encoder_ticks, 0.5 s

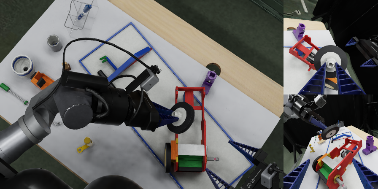R joints -40 -39 60 -34 16 -82 -29, 341 -109 164, 8 99 -11, 95 -11 -28, 103. L joints 4 21 -12 -117 55 52 93, 351 48 192, 53 -69 -50, -38 -72 58, 24. Camera 146 -2 1197, 19 14 -97, 59 -81 0
1598,1608,2736,1663,2232,1119,1718,103,2092,2291,1911,717,2678,2641,3105,24

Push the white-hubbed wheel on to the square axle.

1577,1599,2720,1549,2286,1209,1554,103,2088,2309,1899,717,2679,2625,3091,0
